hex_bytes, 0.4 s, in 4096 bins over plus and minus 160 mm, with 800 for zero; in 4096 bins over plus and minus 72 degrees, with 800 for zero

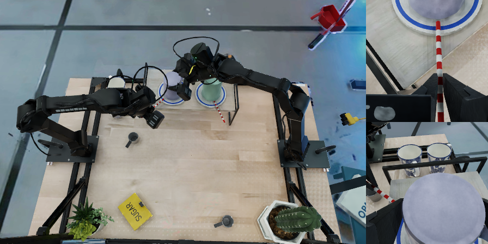R -40 781 524, -82 55 14, 16 -1 99, 72. L -129 836 425, 36 84 41, 75 1 -66, 5. Camera 1026, 0 92 40, 100 0 0

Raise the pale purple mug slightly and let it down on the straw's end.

7F88797B784384285D9B07F77FB88B7FC7FA801FFF
